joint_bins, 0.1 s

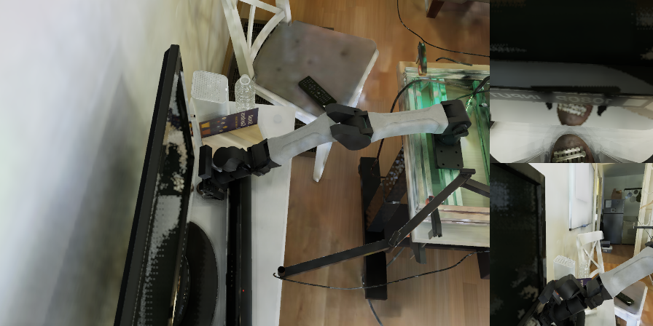R joints 12 181 146 -1 6 4, 675 125 14, 80 6 -60, 8 -100 0, 65. Camera 507 704 1321, 4 -46 -89, -100 -7 -1

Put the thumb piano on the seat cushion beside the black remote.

128 128 128 128 128 128 225
